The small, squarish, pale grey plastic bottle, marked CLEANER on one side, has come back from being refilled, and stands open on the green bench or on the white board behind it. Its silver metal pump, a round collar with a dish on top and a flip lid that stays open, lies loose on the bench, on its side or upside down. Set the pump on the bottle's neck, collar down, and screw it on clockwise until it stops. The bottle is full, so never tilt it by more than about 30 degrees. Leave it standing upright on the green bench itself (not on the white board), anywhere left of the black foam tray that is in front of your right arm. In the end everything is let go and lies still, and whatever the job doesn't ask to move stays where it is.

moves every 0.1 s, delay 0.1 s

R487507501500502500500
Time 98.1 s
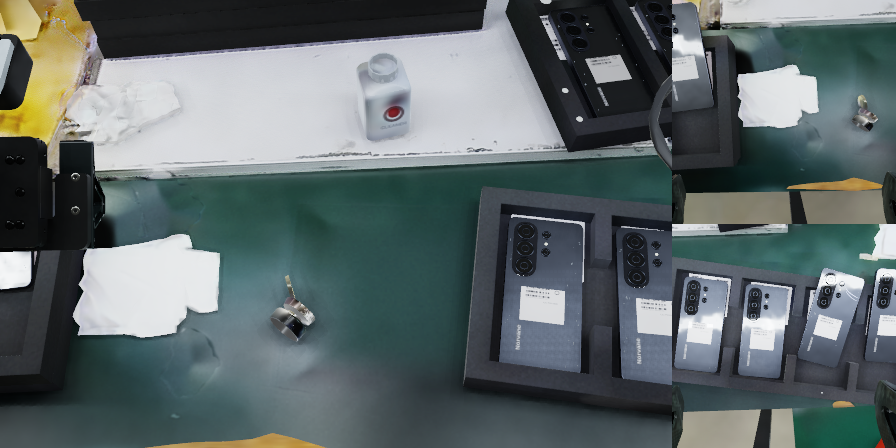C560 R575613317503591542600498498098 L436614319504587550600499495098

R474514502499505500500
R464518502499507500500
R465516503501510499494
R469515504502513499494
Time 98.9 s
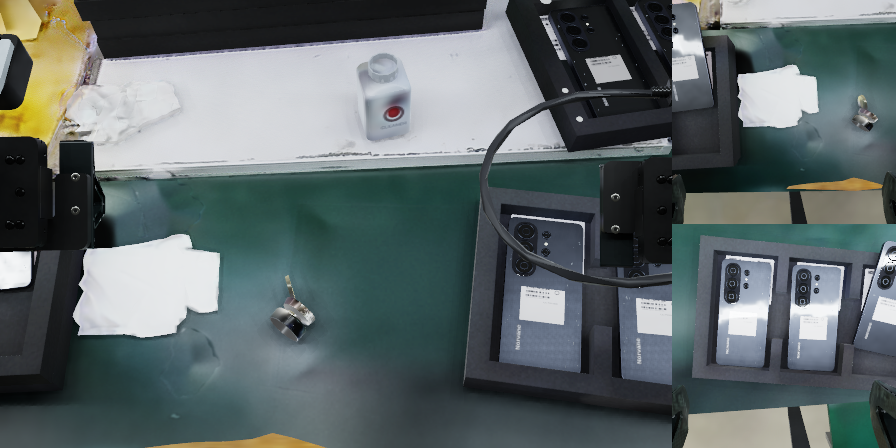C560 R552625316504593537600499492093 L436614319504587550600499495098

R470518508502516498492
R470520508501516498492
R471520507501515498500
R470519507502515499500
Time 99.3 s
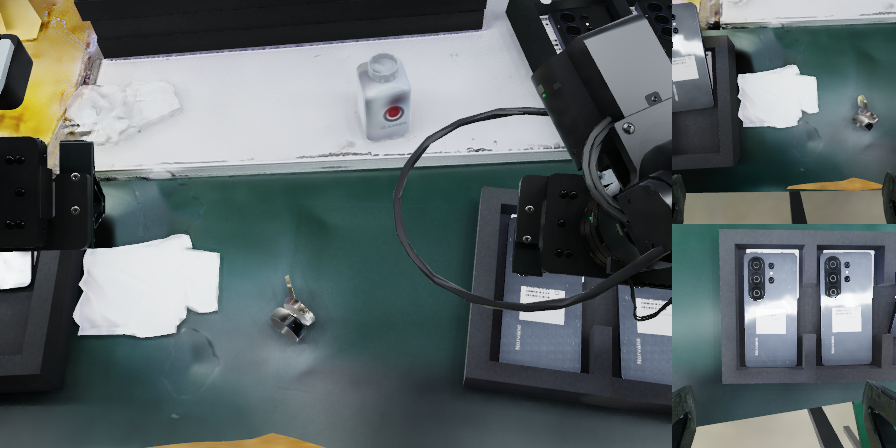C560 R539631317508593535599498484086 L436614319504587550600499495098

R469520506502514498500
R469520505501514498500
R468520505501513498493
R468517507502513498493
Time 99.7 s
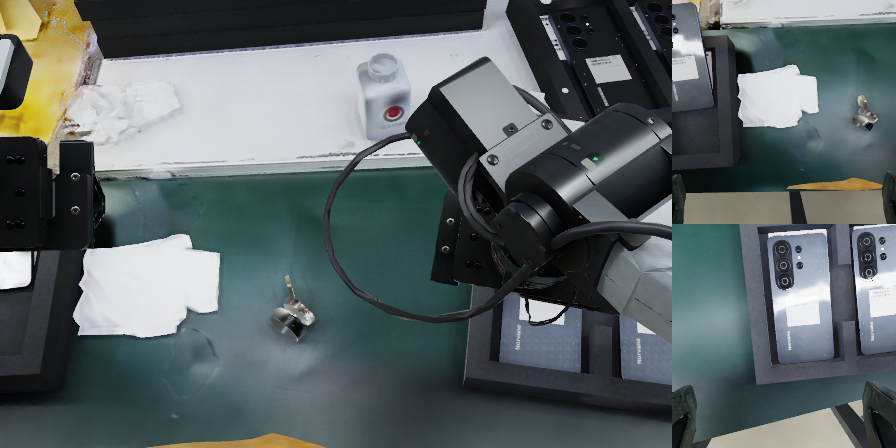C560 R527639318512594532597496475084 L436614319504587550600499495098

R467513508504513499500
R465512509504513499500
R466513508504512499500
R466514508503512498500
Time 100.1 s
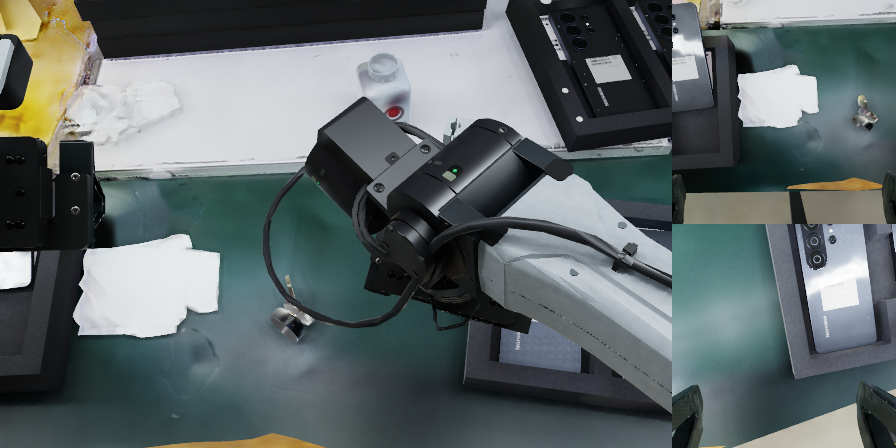C560 R514647319515595529594496466079 L436614319504587550600499495098

R467514506502512498493
R466514506502511498493
R468515505502511498500
R469516503501511496500
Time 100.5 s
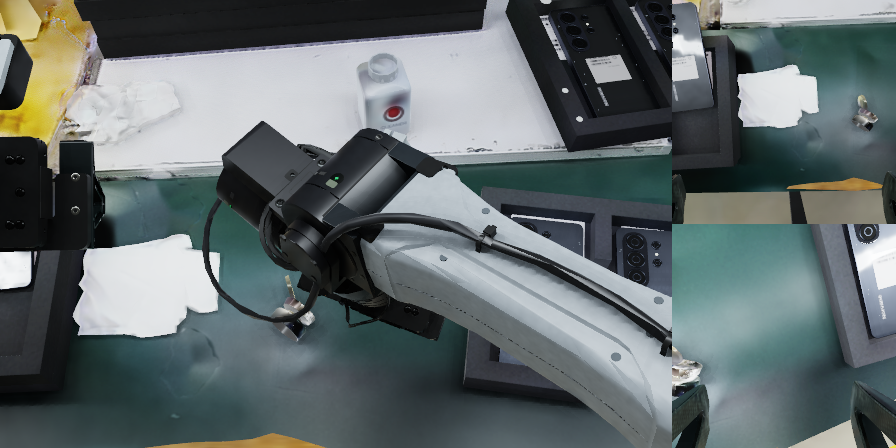C560 R501653321515595528591498458073 L436614319504587550600499495098

R470517502501511496500
R471517501500510495500
R473519499500510495494
R475521499499509494494
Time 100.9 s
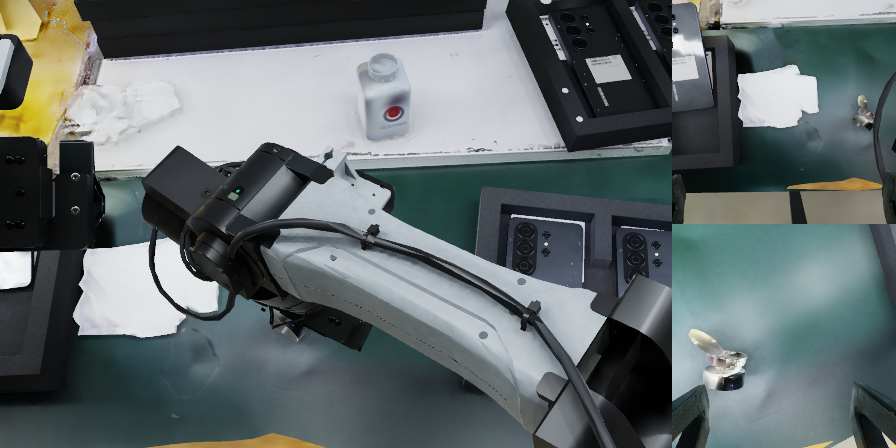C560 R487660322517595526586499450072 L436614319504587550600499495098

R478521498499509494500
R489515497499507494500
R493514495499505494500 L504500500
R494513493499503494500 L504500500
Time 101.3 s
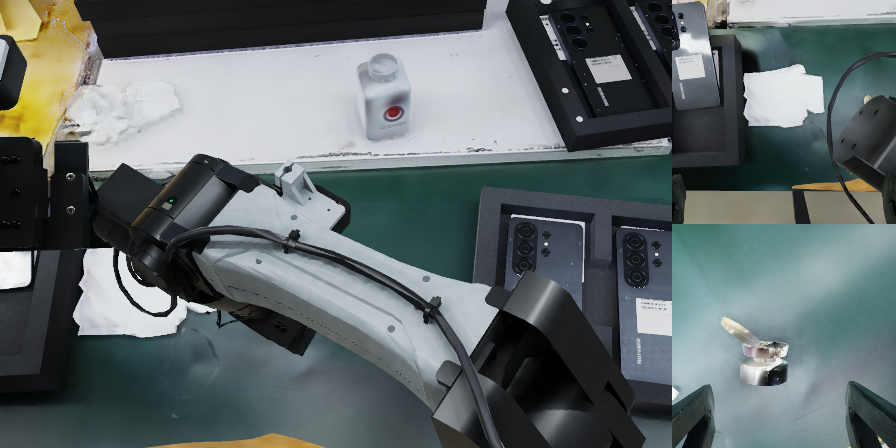C560 R478666323519595524582498443068 L435614319502587549600500496098

R494513496499503494500 L503500500
R496513496499503494500
R499512496498502494500
R501509495498502494500
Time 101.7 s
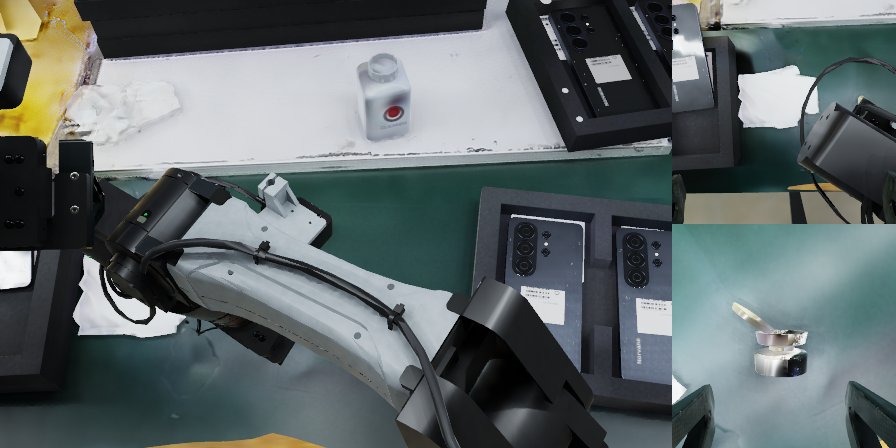C560 R474670323520595524580498441068 L436614319504587550600498495098

R501508495498502494500
R501508494498501494500
R501509493498501494500
R502509493498501494500
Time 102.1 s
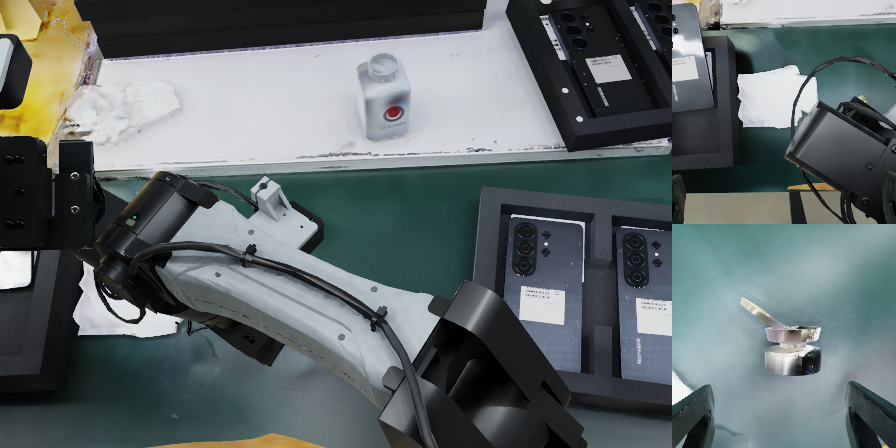C560 R472672324520595523579498439068 L436614319504587550600498495098

R504506494498500494500
R506504494498500494500
R507503494498500494500
R506502494498500495500
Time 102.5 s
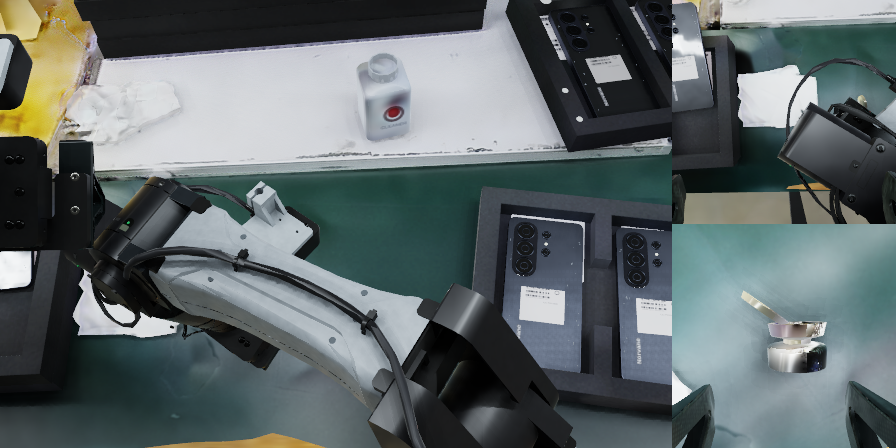C560 R471673324521595523579498438068 L436614319504587550600498495098

R506503494498500495500
R506503495498499495500
R505502496499499496500
R503500499
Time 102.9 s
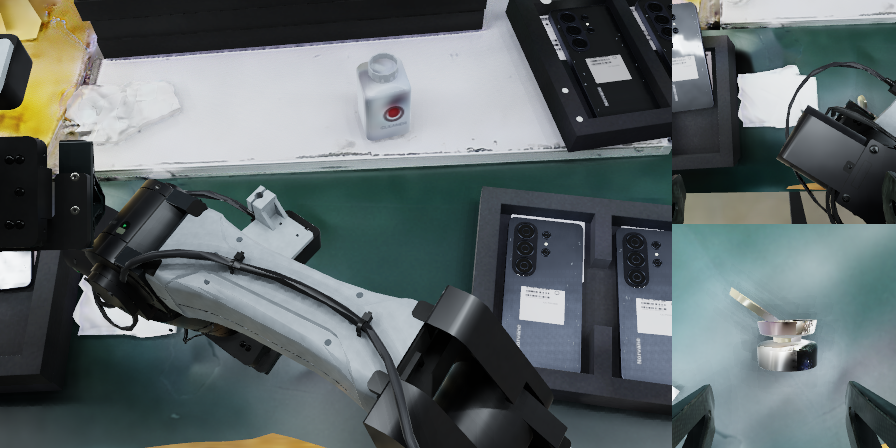C560 R472674322524595521579494439068 L436614319504587550600498495098

R502499501
R501499502
R500499502
R500499502
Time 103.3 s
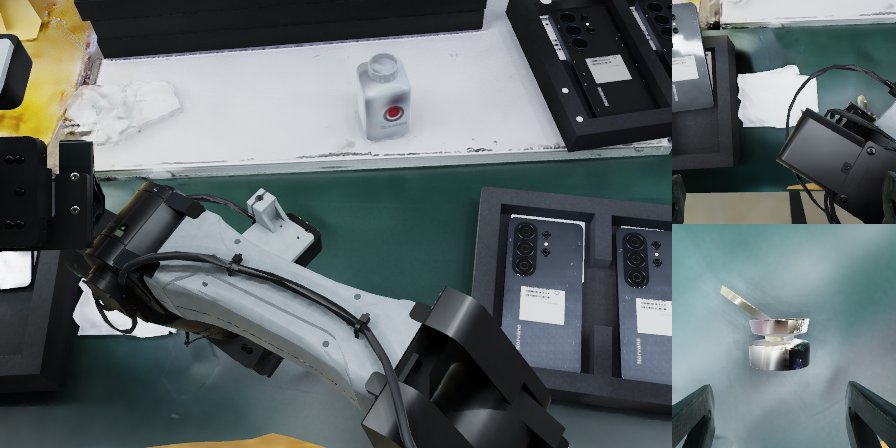C560 R472674322525595521579493439068 L436614319504587550600498495098

hold
hold
hold
hold
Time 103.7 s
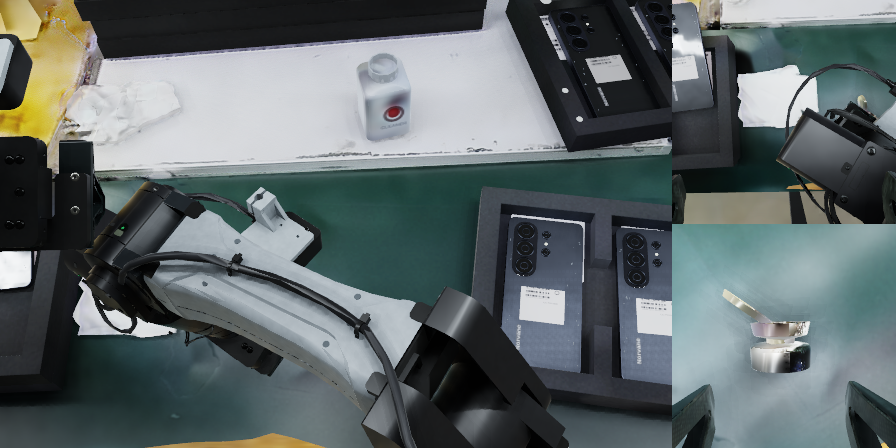C560 R472674322525594521579493439068 L436614319504587550600498495098

R502508503500501500500
R504514504499502500500
R505517505
R506519505498502500494
R506519505499502501494
R506517506499503501500
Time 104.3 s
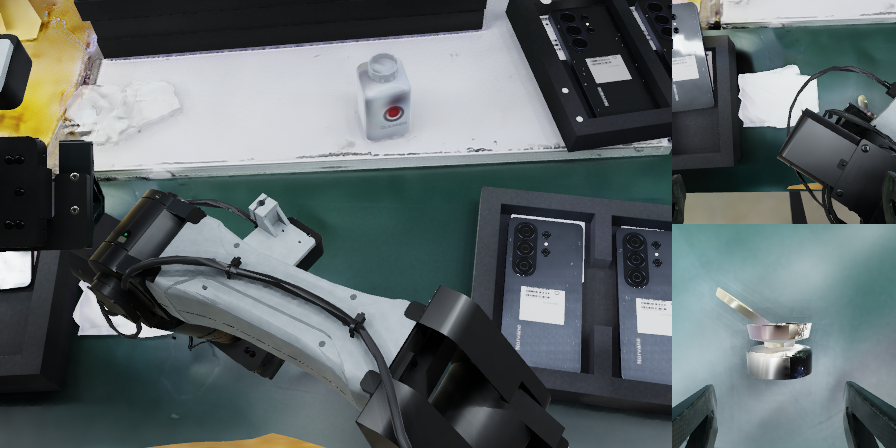C560 R473677322526594521579492439064 L436614319504587550600499495098

R505514506499503501500
R503509507499503502500
R504511506499502502500
R504513505498502501500
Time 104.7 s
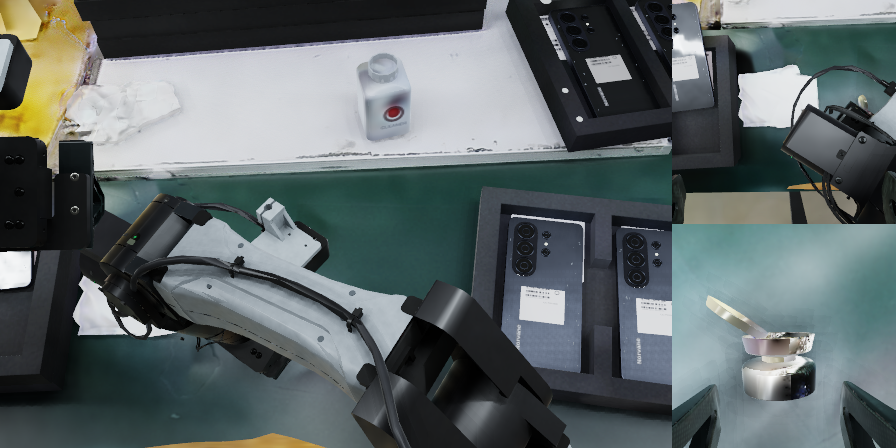C560 R474680323526594521578492438062 L436614319504587550600499495098

R505513504498502501500
R504511504498502501500
R504509503498502501500
R504508502
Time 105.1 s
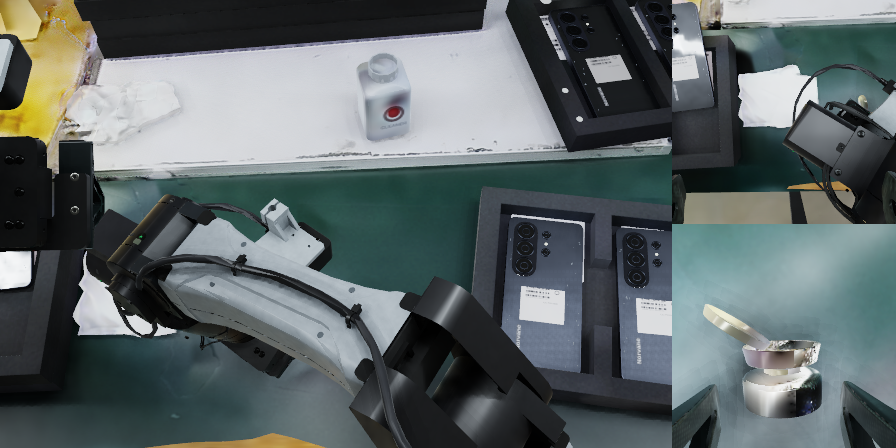C560 R474682324526594520577492437062 L436614319504587550600499495098

R504508501498502501494
R504508501498502501494
R504507501498502501488
R503506501498501501488
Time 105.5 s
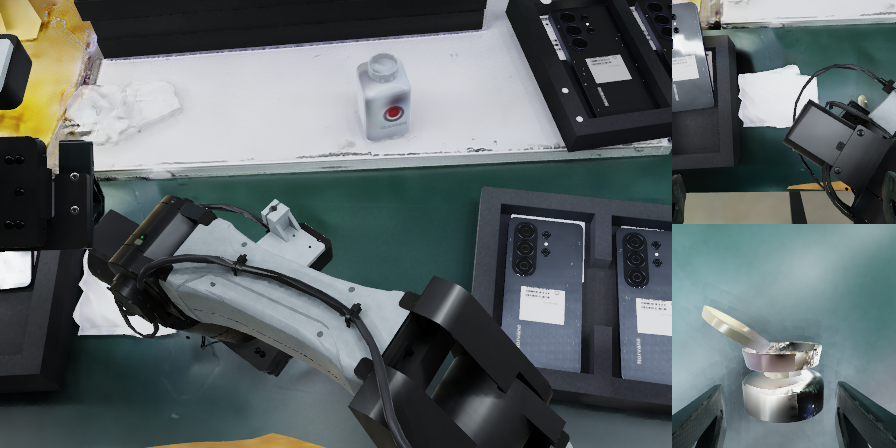C560 R474683324526594520577492437055 L436614319504587550600499495098

R503505501498501501488
R501503500498501501488
R499501499499500501488
R498500499499500501488
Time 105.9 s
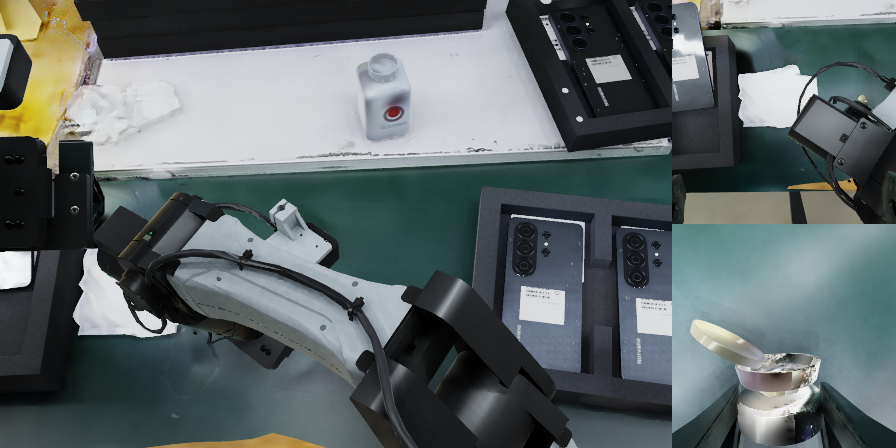C560 R476684325527595519576491436038 L436614319504587550600499495098

R498500499499500501488
R498500499499500501494
R498500499499500501494
R498500499499500501494
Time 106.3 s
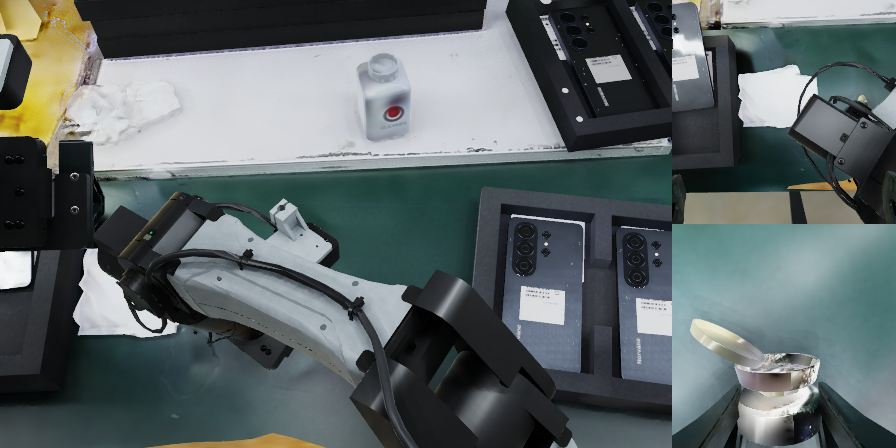C560 R476684325527595519576491436037 L436614319504587550600499495098

R498500499499500501504
hold
hold
hold
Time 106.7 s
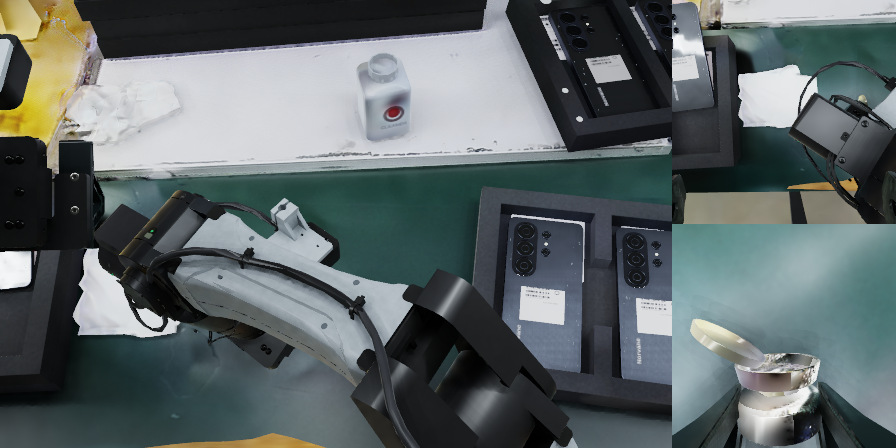C560 R475684325526595518576491436037 L436614319504587550600499495098

hold
hold
hold
hold
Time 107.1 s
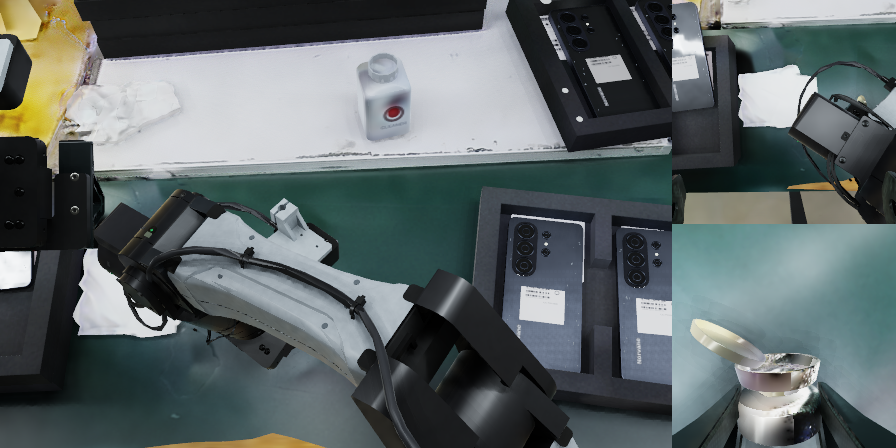C560 R475684325525595517576492436037 L436614319504587550600499495098

R509488502507495499500 L506501502499502498500
R517475503512491499500 L512503504498503496500
R520472504513490499500 L513503504498504496500
R517461509518487501500 L517503506497504494494
R511452515523484504500 L520502506497505493494
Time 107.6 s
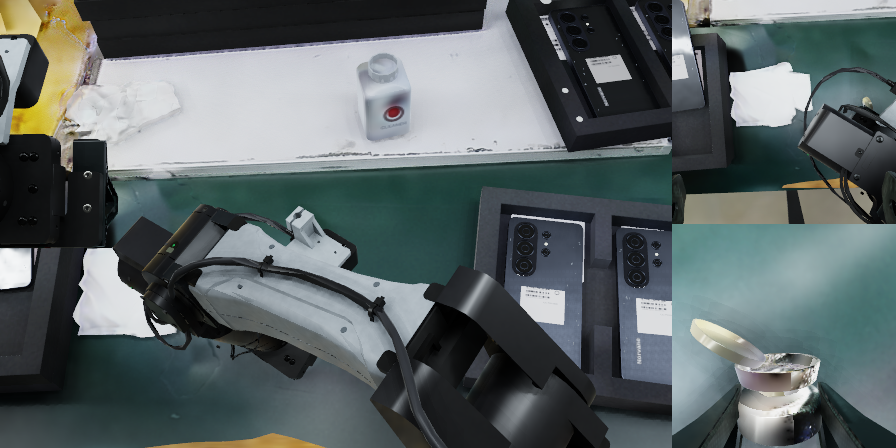C560 R481683322527594521580491441037 L439615320507588547600497493097

R511452515525480504500 L524502507497506492494
R506453517526478505500 L525503507496506492500
R500459517526476505500 L524502506496506491495
R498464516526476505500 L524502507496506491500
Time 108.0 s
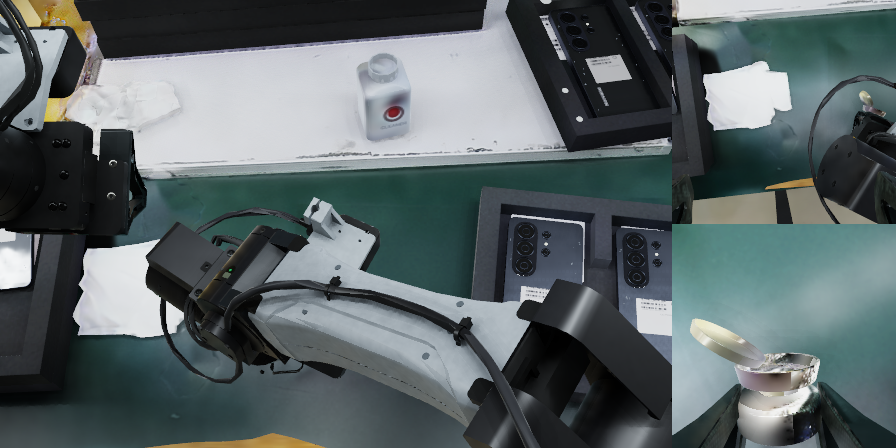C560 R487674322518590540590501456037 L445617323514589543599491487090

R498465516525475505500 L525503506496506491495
R497463516526475506500 L526503506496507491500
R495459517526476507500 L526503505496507491495
R496458518526477507500 L525502506496506491500
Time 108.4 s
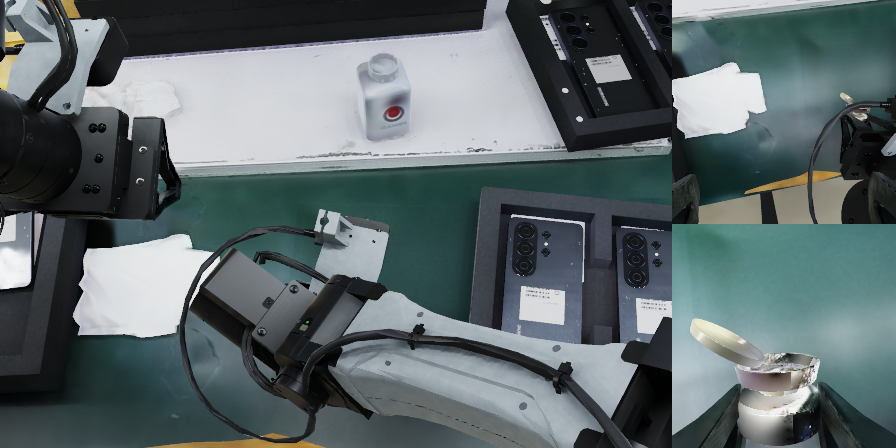C560 R490671322504583555598507482037 L451619325523590538597483481084

R496457518526477507500 L526502506496506490495
R499458517526477507500 L526502506496506490500
R498458516525476508500 L526502505496506490495
R496457514525476509500 L526502505495507490500
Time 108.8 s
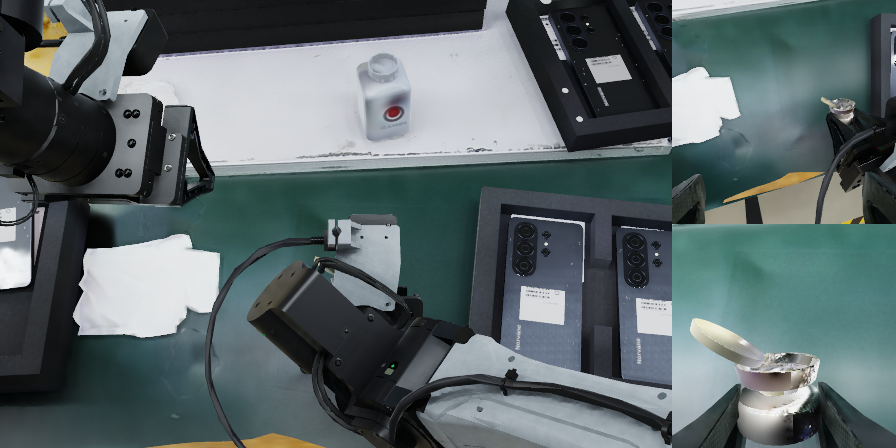C560 R493666323488573567599510507037 L458621328531589533594475477078

R494455513524475510500 L526502505495507491495
R494455511524475510500 L526502505495507491500
R494454509525474510500 L527502503495506491500
R495454507525473510500 L527501502496506491500
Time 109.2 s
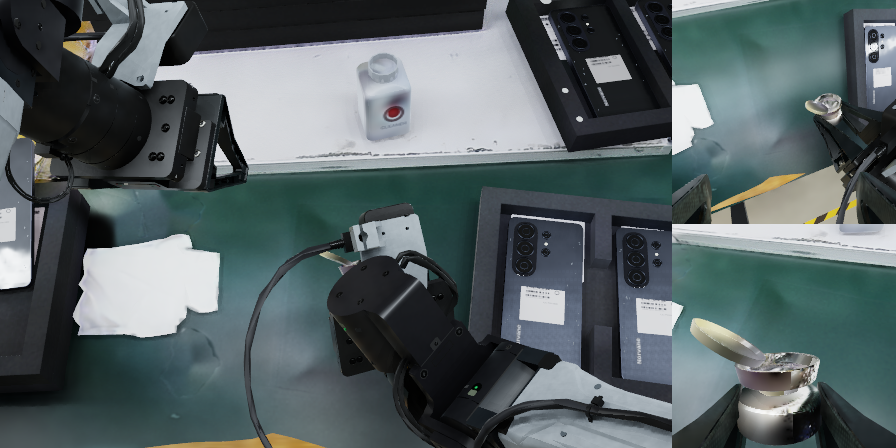C560 R496662325469562572594511531037 L465622331539588526591468472072

R495454505525473509500 L528501500496506492500
R495452504526473509500 L528501500496505493500
R494451502526472510500 L528501499496505494494
R495452500526472509500 L527501499496504494494
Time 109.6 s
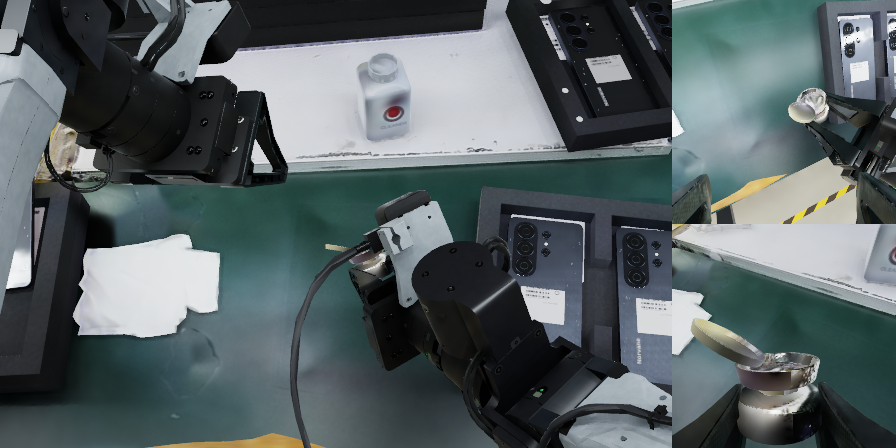C560 R499658326450551570584509553037 L473624331545587520587462468071

R496452498526472509500 L527501498496504495500
R496452496526471509500 L528501498497504495500
R497453494527471508500 L529500497497503496500
R498455492527470508500 L529500496498503497500
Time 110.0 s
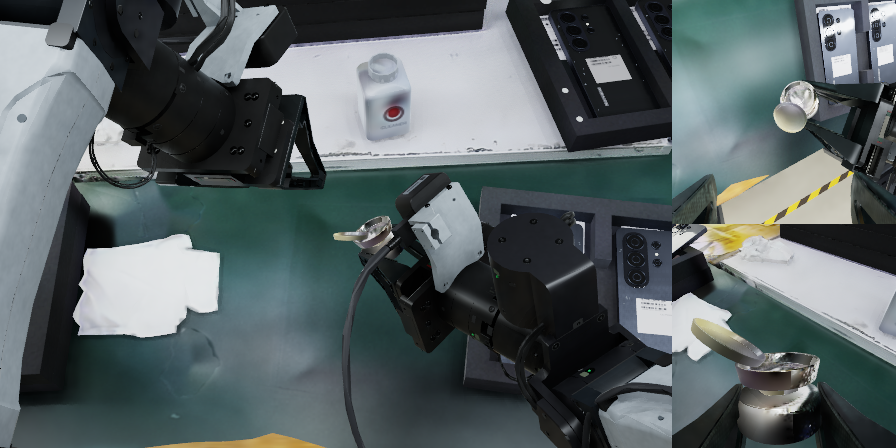C560 R501652328432538563569503572037 L481625330548587515585459466067

R498461490525472507500 L527500497498502497500
R498466489522474506500 L523500498498502497500
R497467490520477505500 L519501499
R495468492518483505500 L513500501
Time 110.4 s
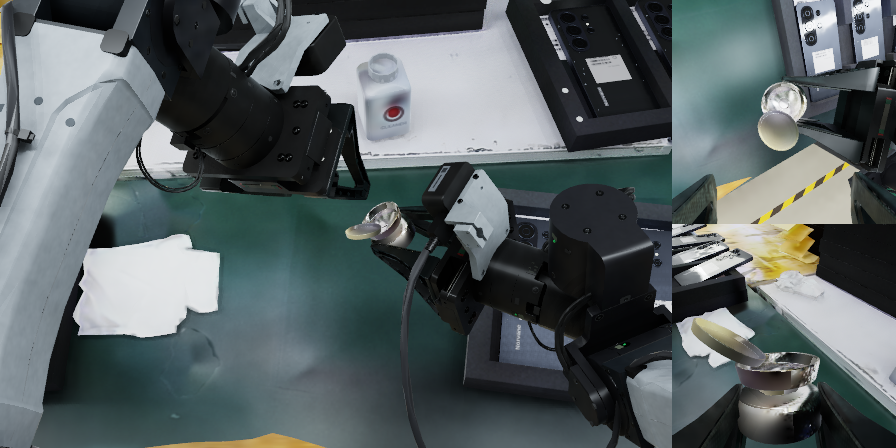C560 R504647328418526550551495586037 L489626328549586511583458464067

R496468494517486505500 L511500501
R498471495516488504500 L510500501499501499500
R501472497515489504500 L511501500
R501473498515490504500 L512501499
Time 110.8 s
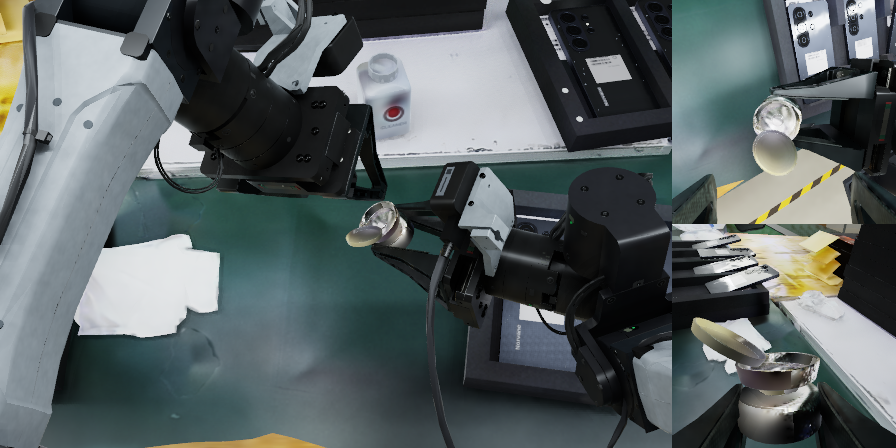C560 R503644327411520541539489591037 L492626328550586511583457464067

R501474497515490504500 L511501499498501499500
R501476497514491503500 L509501500
R501477497512493503500 L506501502
R500479498510496503500 L504500501
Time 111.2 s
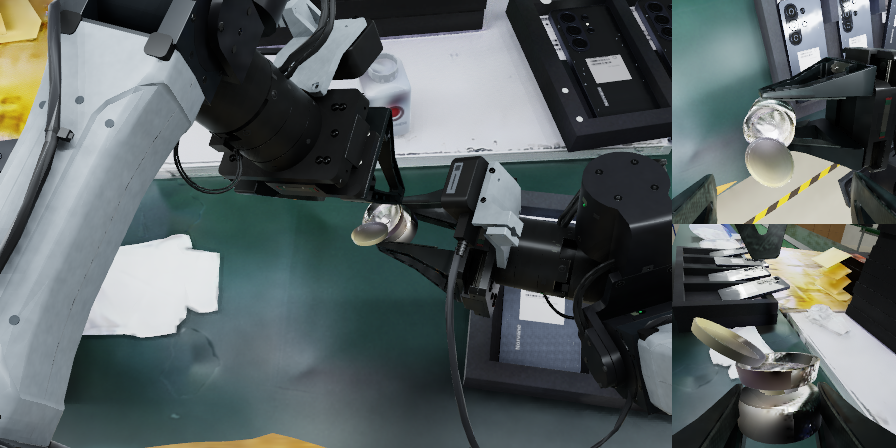C560 R504642327408516535532484593037 L495627327550586509582456463067

R500482498509497503500 L503499502
R500483499508499502500 L502499502
R500483500508499502500 L502499502
R501485500507500502500 L502500501
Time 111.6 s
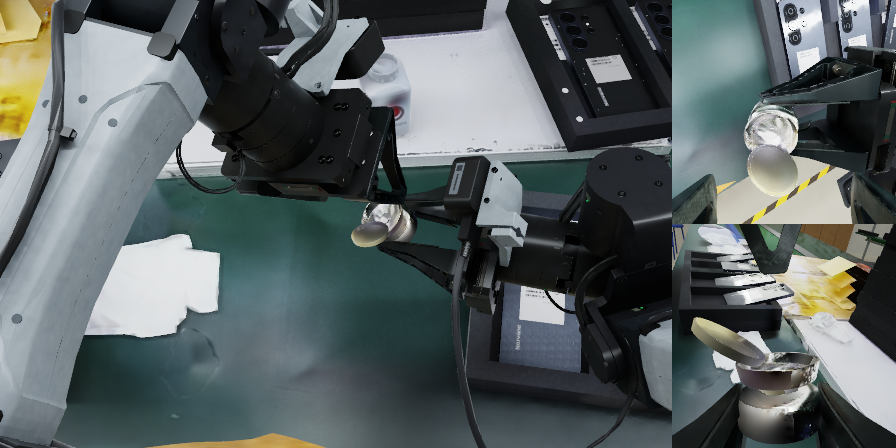C560 R504641327407515532530482594037 L495627327550586509582456464067

R501486500506500502500 L502500501
R501490500504500501500
R500493499
R500497499
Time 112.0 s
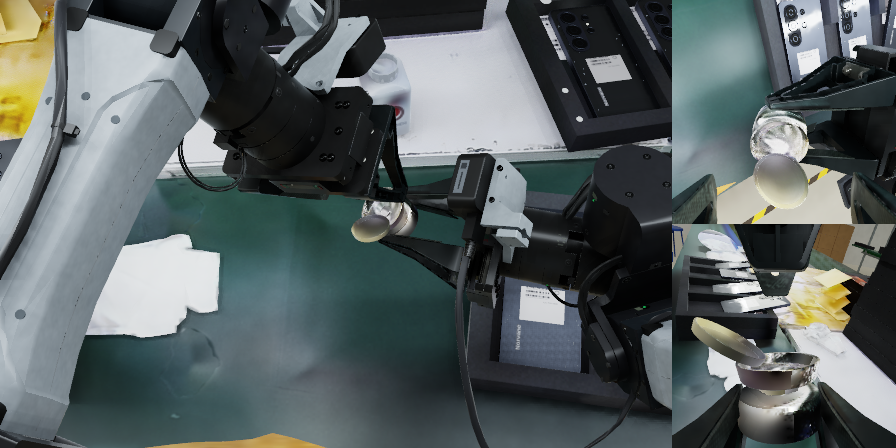C560 R504638327406511533529477593037 L495627328550586509582456464067

hold
hold
R500502500
hold
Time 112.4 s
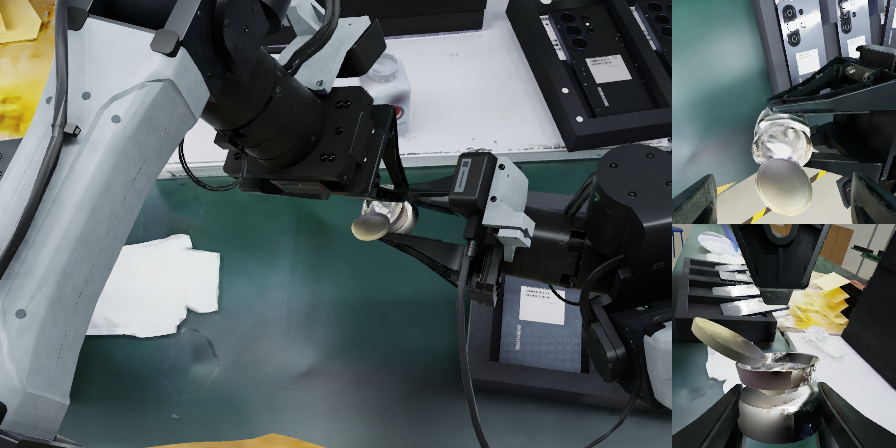C560 R504637327406511533529476593037 L495627328550586509582456464067

hold
hold
hold
R500502500
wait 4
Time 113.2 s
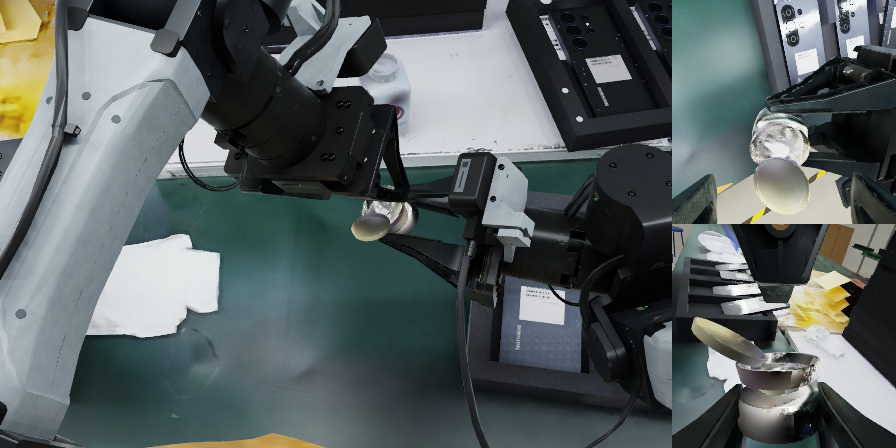C560 R504637327406511533529477593037 L496627328550586509582456464067

hold
L504509501501499499500
L507516501501498499500
L507518500
L506512501502497498500
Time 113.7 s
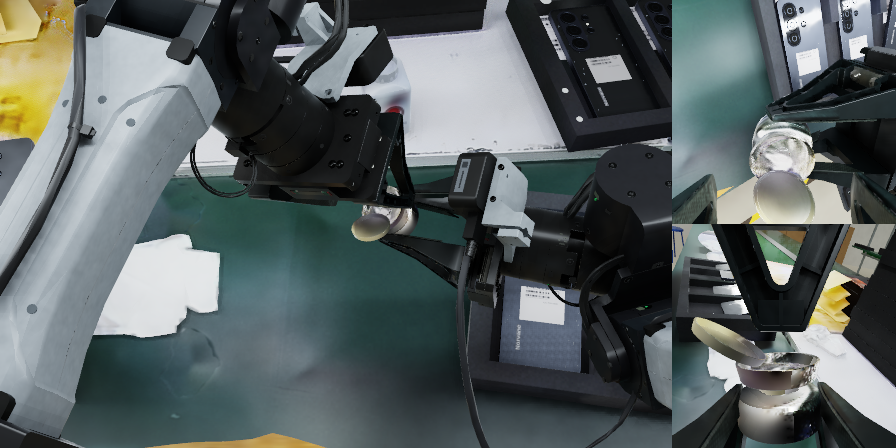C560 R504637327406511533529477593037 L497631328550586507582455465067

L505505503504497497500
L505504502504497497500
L504502500504497498500
L503502499503498498500
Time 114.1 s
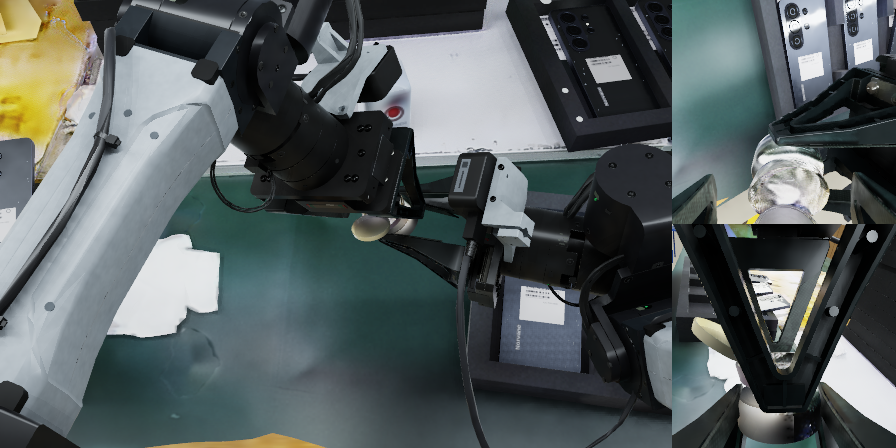C560 R504637327406511533529477593037 L499635329551586508582454466067

L502501499503498498500
L502502500503498498500
L501501499503498499500
L501500498502498499500
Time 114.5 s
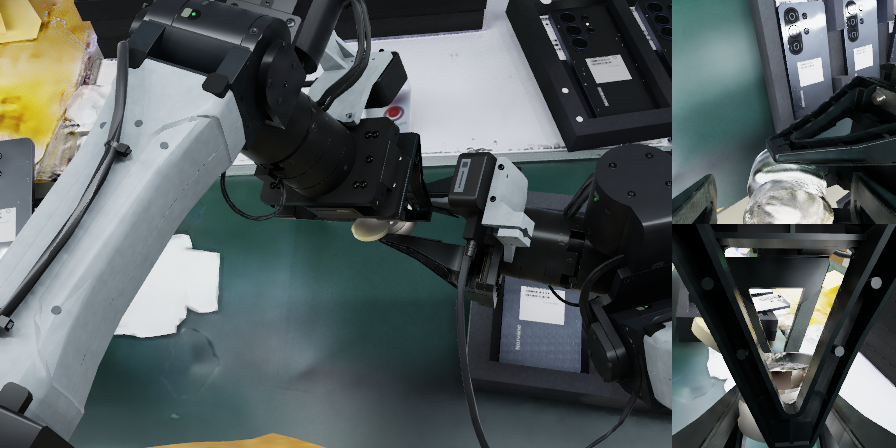C560 R504637327406511533529477593037 L501638329552585510582454467067

L501499498502498499500
L499498498502499499500
L498497497
L497496497
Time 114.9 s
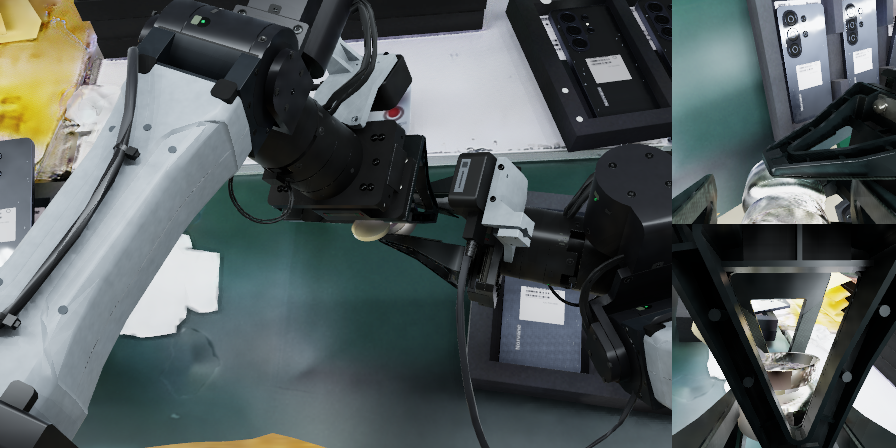C560 R504637327406511533529477593037 L502639330552585510582453468067

L497496497
L497496496
L497496496
L497497497
L498498499
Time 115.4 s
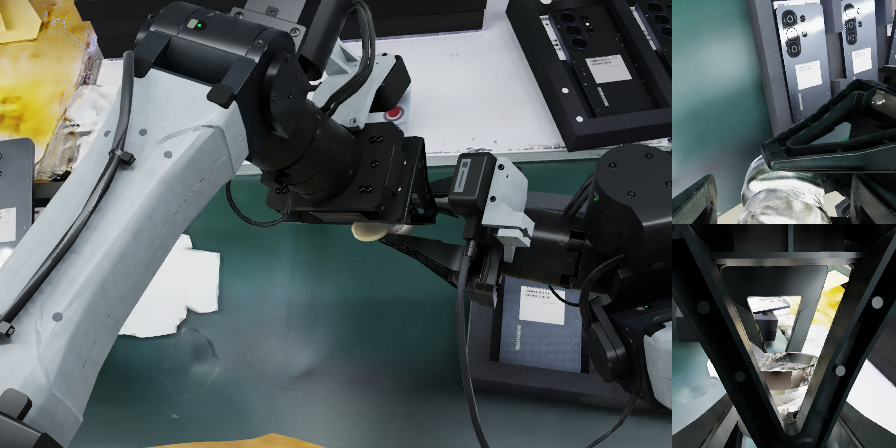C560 R504637327406511533529477593037 L501638329553584511582453467067

hold
hold
hold
hold
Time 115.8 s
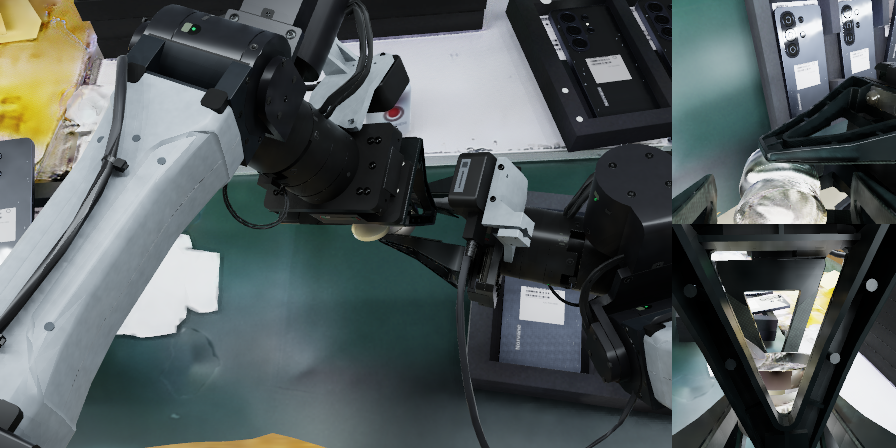C560 R504637327406511533529477593037 L501637329553584512582453467067

hold
L500501500500500500493
L500501500500500500493
L500500500500500500486
L500499500500500500486
L500499500501500500486
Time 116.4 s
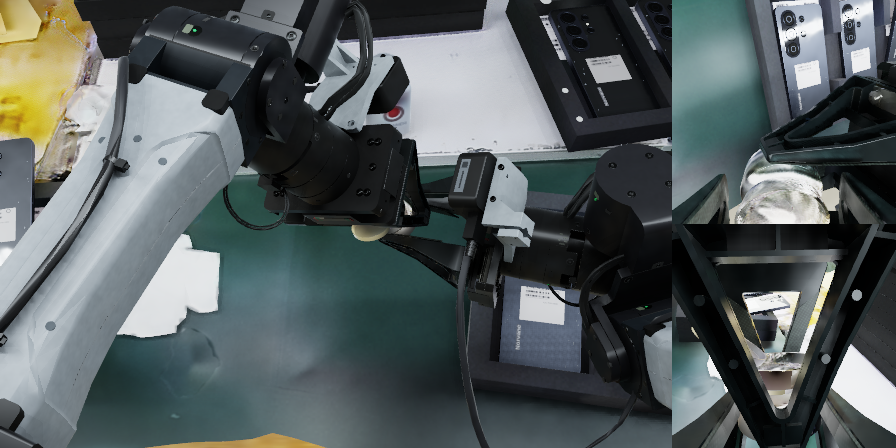C560 R504637327406511533529477593037 L501638328553584512582453467049

L500499500501500500486
L500499500500500500486
L499499500500499500486
L500499500500499500486
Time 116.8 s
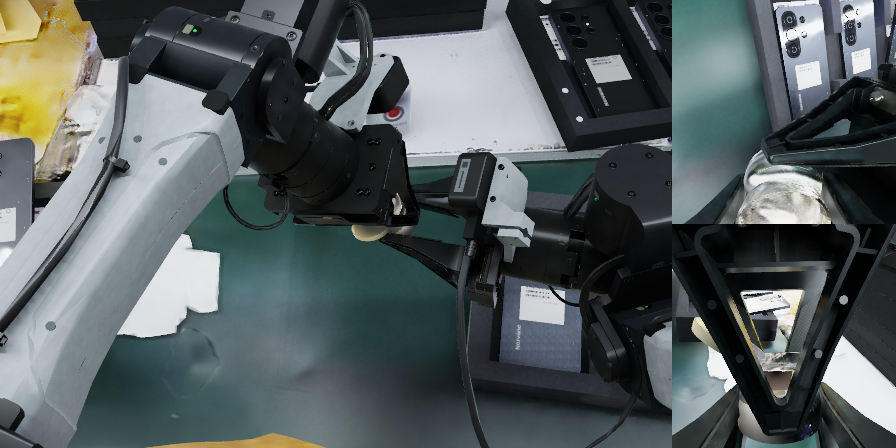C560 R504637327406511533529477593037 L501638329553584512582453467037

L500499500500500500486
L500499500500500500493
L499499500500499500493
L500499500500500500493
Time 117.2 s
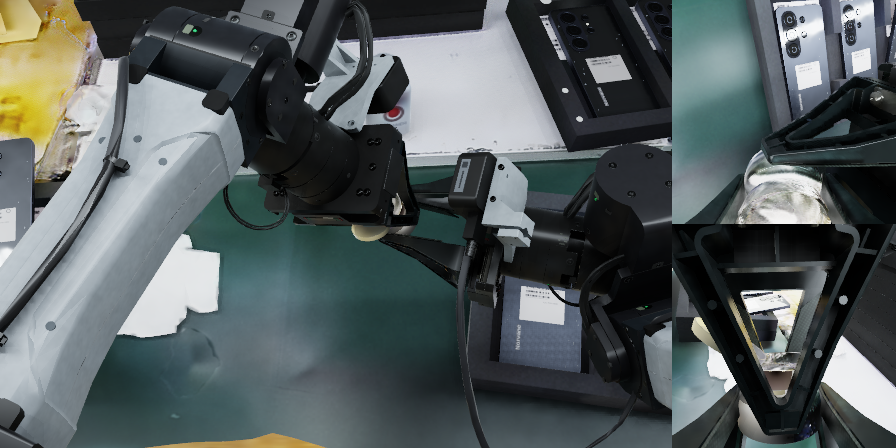C560 R504637327406511533529477593037 L501638329553584512582453467037

hold
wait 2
R500500500500500500517
R500500500500500500517
R500500500500500500512
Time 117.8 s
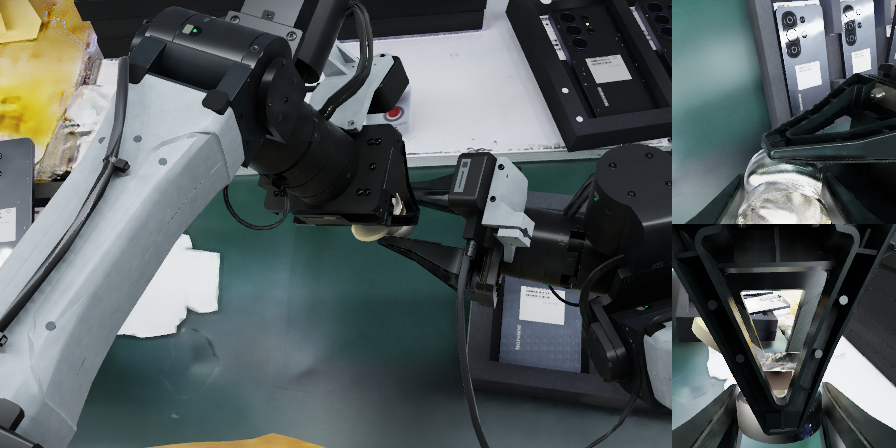C560 R504637327406511533529477593047 L501638329553584512582453467037

hold
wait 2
R515501498499503501500 L496493503500495500490
R530502497499505501500 L492487506499490501490
R528502496499505501500 L492488506499491501490
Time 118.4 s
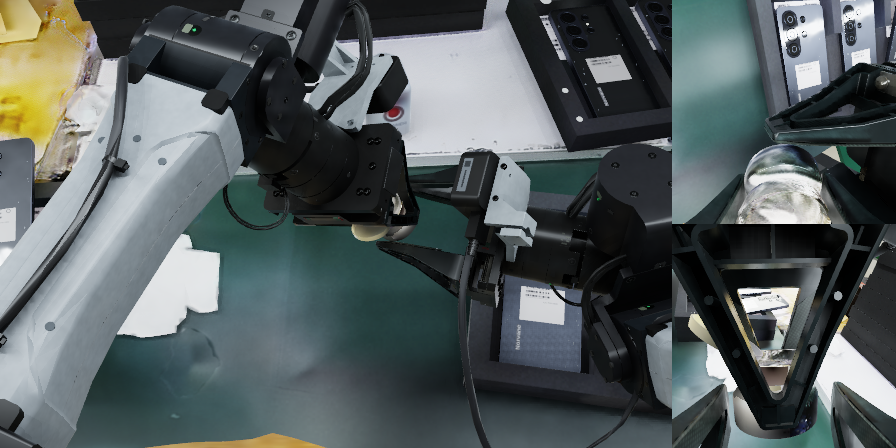C560 R506637327407511534531477592053 L501637329552584512583453469037

R523507501498507502510 L491491509498486501490
R517512506497510502510 L489497511496482502490
R516520515496517503513 L489499515494477503490
R516523525495522504508 L490498519495474503490
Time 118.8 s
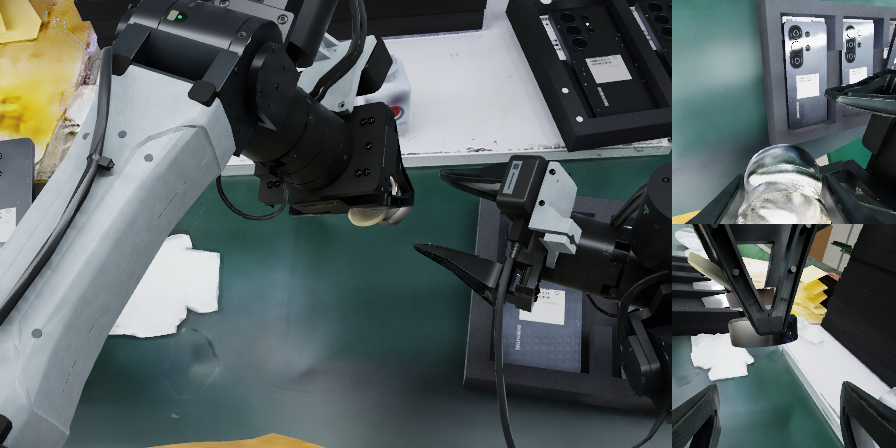C560 R514638328410510542539477589064 L500634330550585517586453480036

R515525532495526505513 L490501521494473503490
R516523535495528505509 L490506521493472503490
R514520535497529506512 L490509522492472503490
R513518534497529506508 L491511523492472504490
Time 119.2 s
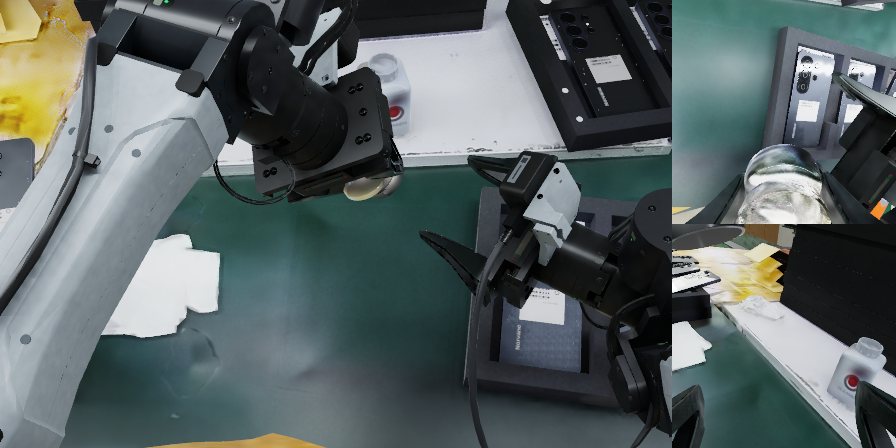C560 R517646336422511562560483578079 L498630334545585526588453502036

R509519535497529506508 L490511523492472504490
R505519536497530506505 L490510522492472504490
R498517539498530506500 L489509521491472504490
R494514543500531506500 L488508520491472504490
